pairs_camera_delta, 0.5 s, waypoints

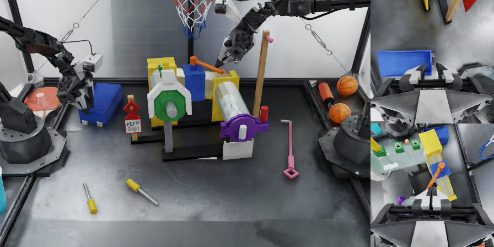R 92 -168 1083, -58 57 58, 22 -57 79, 0. L -297 -49 1198, 37 78 51, -18 60 -78, 31. Camera 729, 0 -81 -59

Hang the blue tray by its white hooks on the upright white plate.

R: position x=-35 y=+26 z=-21 rotation rx=+0.1 ry=+0.3 rz=-0.8 | L: position x=+4 y=+20 z=+14 rotation rx=+0.6 ry=-0.3 rz=-0.2 grip=-1
